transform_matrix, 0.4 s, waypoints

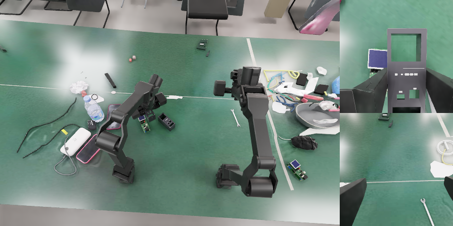R 355 -231 286, 78 -1 -63, -1 -100 0, 86. L 316 157 103, 20 13 -97, 56 -83 0, 37. Camera -157 24 921, 49 2 -87, 5 -100 1
right matrix: 0.629 -0.014 0.778 0.355 -0.009 -1.000 -0.011 -0.231 0.778 0.000 -0.629 0.286; gripper: 0.086
left matrix: 0.805 0.557 0.202 0.316 0.542 -0.830 0.132 0.157 0.241 0.003 -0.970 0.103; gripper: 0.037

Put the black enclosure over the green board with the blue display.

right matrix: 0.629 -0.013 0.778 0.355 -0.009 -1.000 -0.010 -0.231 0.778 0.000 -0.629 0.286
left matrix: 0.847 0.486 0.214 0.275 0.474 -0.874 0.109 0.179 0.240 0.009 -0.971 0.092; gripper: 0.032
